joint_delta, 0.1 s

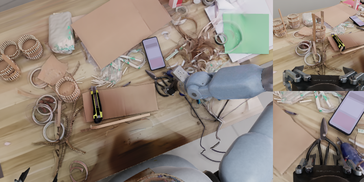R joints 4 25 -87 98 88 -12 19, 407 -305 11, 40 15 -90, 36 -93 0, 44. L joints 119 -46 -59 -123 -28 15 32, 295 282 185, 60 -48 -64, -62 -78 1, 103. Camera 106 4 1322, 25 -13 -96, -47 -88 0

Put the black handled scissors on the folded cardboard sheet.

R499502500499501500500499 L500500500500500500500501
